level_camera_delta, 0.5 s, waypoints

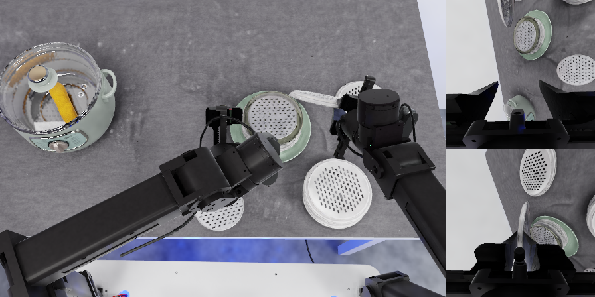R 226 706 382, -11 62 78, -23 74 -63, 10. L -12 653 280, 2 72 70, -2 70 -71, 87. Camera 884, -2 93 37, 100 2 0

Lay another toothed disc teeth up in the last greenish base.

R382511476538507468490 L409431448501492501501
